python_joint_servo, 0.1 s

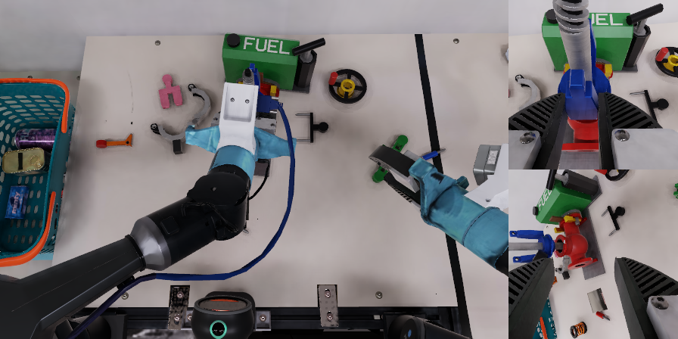R joints -22 51 -34 54 54 -6, 259 -210 198, 68 45 -59, -30 -57 -77, 53. L joints -56 100 -67 62 41 -89, 369 -1 154, 78 -12 -61, -14 -99 1, 26. Camera 106 -15 709, 28 1 -96, 0 -100 -1
right.servo_j([-0.377, 0.884, -0.592, 0.951, 0.939, -0.098])
right.gripper.move(0.053)
left.servo_j([-0.981, 1.743, -1.177, 1.084, 0.710, -1.549])
left.gripper.move(0.026)

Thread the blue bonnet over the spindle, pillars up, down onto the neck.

left.servo_j([-0.980, 1.762, -1.159, 1.105, 0.693, -1.577])
left.gripper.move(0.000)
